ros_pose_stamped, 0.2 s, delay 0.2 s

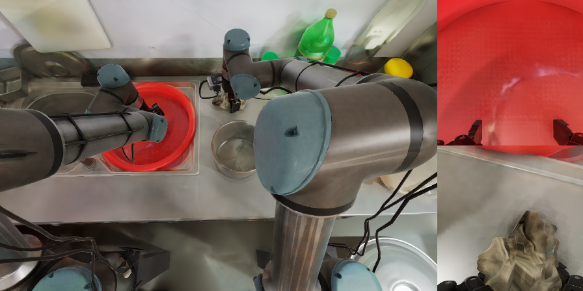R 617 -75 183, -1 0 -100, 96 27 -1, 77. L 532 251 142, 0 -8 -100, -50 86 -7, 88. Camera 108 -2 938, 39 -3 -92, -2 -100 2
right_pose: {position: {x: 0.6171, y: -0.0746, z: 0.1833}, orientation: {x: -0.603, y: -0.798, z: 0.004, w: 0.003}}
right_gripper: {position: 0.0769}
left_pose: {position: {x: 0.5322, y: 0.2506, z: 0.1421}, orientation: {x: 0.259, y: -0.965, z: 0.037, w: 0.009}}
left_gripper: {position: 0.0876}

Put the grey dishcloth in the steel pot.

right_pose: {position: {x: 0.6182, y: -0.0745, z: 0.1918}, orientation: {x: -0.603, y: -0.798, z: 0.003, w: 0.002}}
right_gripper: {position: 0.0210}
left_pose: {position: {x: 0.5324, y: 0.2508, z: 0.1423}, orientation: {x: 0.259, y: -0.965, z: 0.037, w: 0.010}}
